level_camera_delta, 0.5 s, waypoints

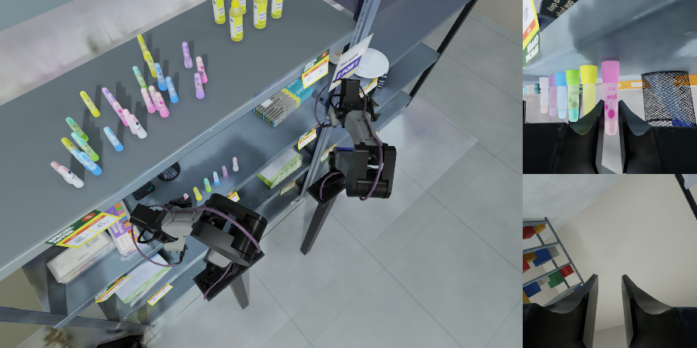R 393 845 720, 58 63 52, -20 -51 84, 24. L -238 918 412, 3 79 62, -100 -2 8, 14. Camera 967, 0 87 49, 100 0 0

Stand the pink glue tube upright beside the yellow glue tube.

R500500500500500500499 L501500498500501500511
